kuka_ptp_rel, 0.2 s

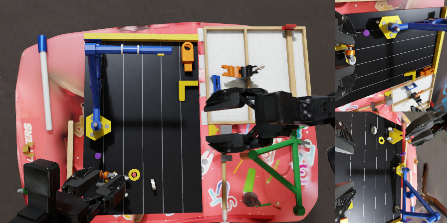R joints -12 -43 27 -95 -4 7 69, 378 -136 131, -3 76 -65, 100 4 0, 51. L joints 27 1 -4 -142 14 79 -10, 273 71 109, 44 -45 -77, -22 -89 39, 35. Camera 301 7 858, 14 -8 -99, -1 -100 8

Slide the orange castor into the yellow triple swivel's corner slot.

R: GRIP(49.9)
L: PTP_REL {A1 2.46, A2 0.18, A3 3.23, A4 -0.38, A5 10.70, A6 -1.68, A7 7.96}
L: GRIP(19.8)
